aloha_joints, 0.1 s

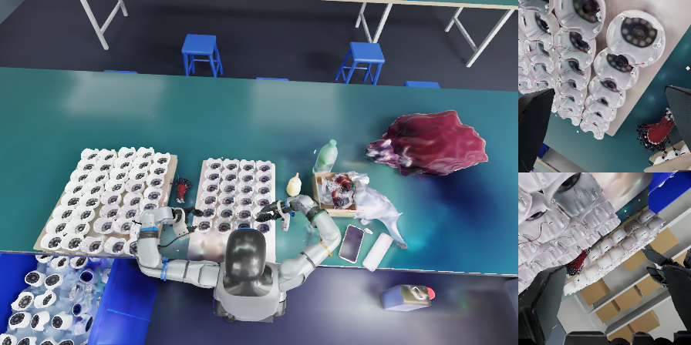R joints -88 -66 76 4 -82 -43 -48, 264 -34 155, -10 84 -54, -78 27 56, 74. L joints -26 104 -10 14 1 -79 -54, 234 236 164, 31 -39 -86, -22 86 -47, 81. Camera -192 -15 1181, 54 0 -84, 3 -100 3
[-0.458, 1.813, -0.170, 0.239, 0.013, -1.370, -0.944, 0.99, -1.538, -1.155, 1.335, 0.070, -1.424, -0.746, -0.836, 0.91]

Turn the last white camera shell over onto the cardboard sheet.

[-0.459, 1.819, -0.171, 0.250, -0.001, -1.371, -0.942, 1.00, -1.538, -1.155, 1.335, 0.070, -1.424, -0.746, -0.836, 0.92]
